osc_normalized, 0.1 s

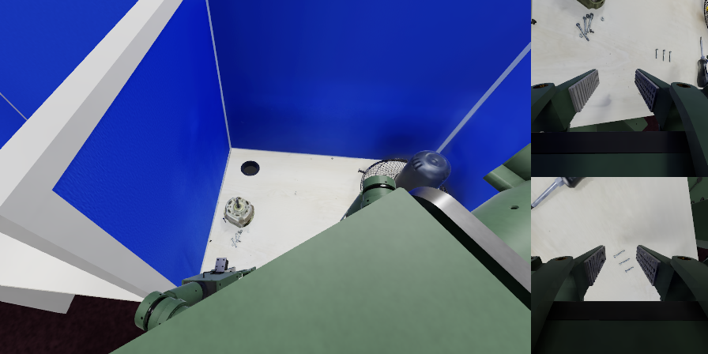R 230 -320 100, 3 5 -100, -39 92 3, 48. L 303 -77 79, 18 -50 -85, -54 -77 34, 56. Base. Head -30 55. Camera 106 -34 828, 50 -29 -82, -49 -87 1

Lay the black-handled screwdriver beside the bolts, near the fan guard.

[-0.014, -0.010, 0.010, 0.000, 0.010, -0.018, -0.17, 0.000, 0.000, 0.000, 0.000, 0.000, 0.000, -0.32, 0.000, 0.000, 0.000, 0.000, 0.000]
